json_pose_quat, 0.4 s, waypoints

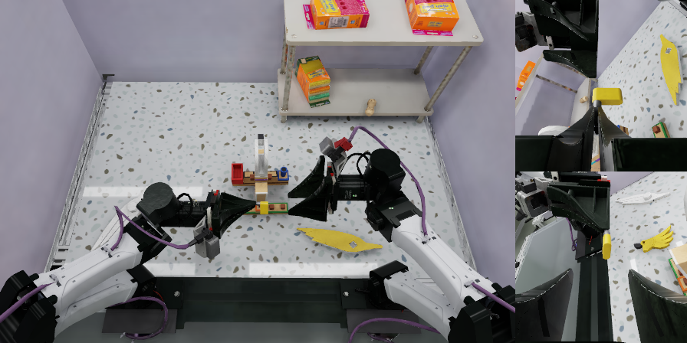R 156 -67 252, 2 100 -4, 87 -4 -49, 58. L 151 29 238, -3 -100 3, -53 -1 -85, 6. Camera -170 15 961, 49 0 -87, 0 -100 1
{"right": {"position": [0.156, -0.067, 0.252], "rotation": [0.594, -0.627, -0.358, -0.354], "gripper": 0.058}, "left": {"position": [0.151, 0.029, 0.238], "rotation": [0.207, 0.183, -0.671, 0.688], "gripper": 0.006}}

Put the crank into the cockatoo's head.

{"right": {"position": [0.155, -0.065, 0.248], "rotation": [0.593, -0.636, -0.348, -0.351], "gripper": 0.059}, "left": {"position": [0.150, 0.030, 0.248], "rotation": [0.199, 0.171, -0.666, 0.698], "gripper": 0.000}}
